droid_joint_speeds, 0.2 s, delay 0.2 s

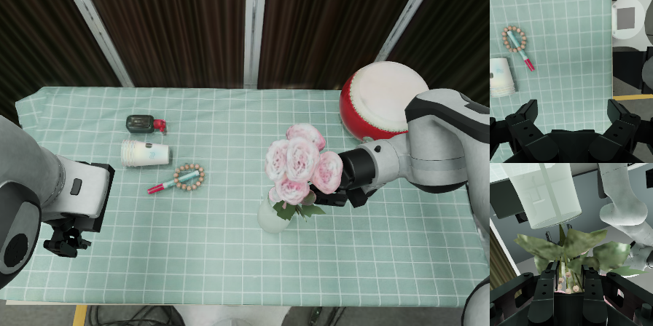R joints -25 25 12 -121 61 69 4, 422 -105 273, -38 92 12, -87 -39 29, 24. L joints 0 -40 0 -154 -1 113 46, 327 248 295, -3 -1 -100, -100 1 3, 85. Camera 227 -22 896, 35 2 -94, 8 -100 1

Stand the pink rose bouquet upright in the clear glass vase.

[0.01, 0.06, 0.00, 0.01, -0.02, 0.05, -0.05, 1.00, 0.00, 0.00, 0.00, 0.00, 0.00, 0.00, 0.00, 0.00]
